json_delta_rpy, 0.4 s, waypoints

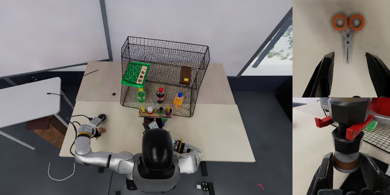R 294 46 61, 79 56 -24, 58 -82 0, 34. L 225 358 46, 24 -11 -96, -41 -91 0, 42. Camera -150 38 1027, 55 1 -83, 0 -100 -1

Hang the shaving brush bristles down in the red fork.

{"right": {"position": {"x": 0.1, "y": 0.6, "z": -0.1}, "rotation": {"roll": -0.1, "pitch": 0.0, "yaw": -0.1}, "grip": 0.59}, "left": {"position": {"x": -0.2, "y": 0.1, "z": -0.2}}}
